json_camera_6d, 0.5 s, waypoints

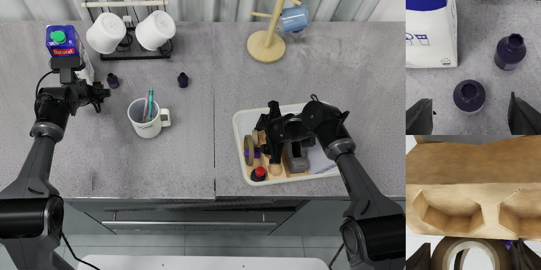R 147 12 860, -47 22 85, -2 97 -26, 51. L -318 -124 893, -5 -24 97, 100 -7 4, 51. Camera 849, 1 -44 -90
{"right": {"position": [0.147, 0.012, 0.860], "rotation": [0.880, 0.141, 0.454, -0.021, 0.965, -0.260], "gripper": 0.051}, "left": {"position": [-0.318, -0.124, 0.893], "rotation": [-0.057, -0.968, -0.245, 0.997, -0.068, 0.037], "gripper": 0.051}}

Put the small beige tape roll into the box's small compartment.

{"right": {"position": [0.147, 0.012, 0.856], "rotation": [0.883, 0.137, 0.449, -0.017, 0.965, -0.261], "gripper": 0.066}, "left": {"position": [-0.320, -0.133, 0.931], "rotation": [-0.052, -0.967, -0.248, 0.997, -0.063, 0.036], "gripper": 0.050}}
